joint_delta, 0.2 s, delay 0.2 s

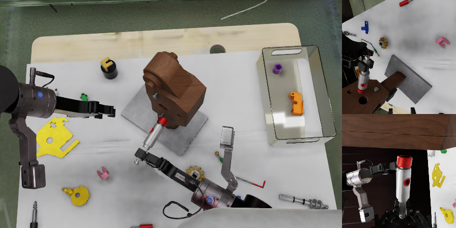R joints -12 22 -47 -98 92 5 13, 283 120 192, 55 83 -6, 0 -7 -100, 11. L joints -76 70 103 -97 59 -46 2, 376 206 202, 11 -62 -78, 13 78 -61, 35. Camera 112 64 964, 32 -1 -95, -3 -100 0

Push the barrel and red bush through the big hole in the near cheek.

R515468504530509491513489 L500500500501501500501502
